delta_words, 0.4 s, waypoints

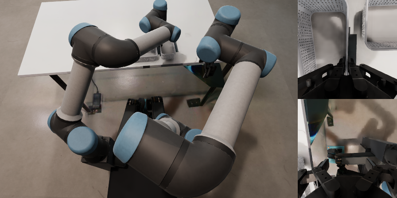R 258 651 496, 0 100 1, 9 1 -100, 85. L 72 857 865, 5 100 0, -100 5 -7, 5. Camera 888, -1 89 46, 100 1 0

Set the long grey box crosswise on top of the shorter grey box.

R right 0 open 1 L left 6 up 75 near 4 close 5
